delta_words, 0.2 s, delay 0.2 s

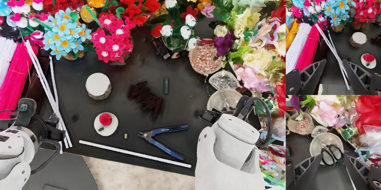R 206 993 196, 22 90 38, 87 0 -49, 56. L -234 975 208, 10 84 54, 98 0 -18, 45. Camera 1059, 0 97 26, 100 0 0

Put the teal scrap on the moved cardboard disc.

R right 1 down 1 away 1 tipaway 0 open 11 L right 0 open 1
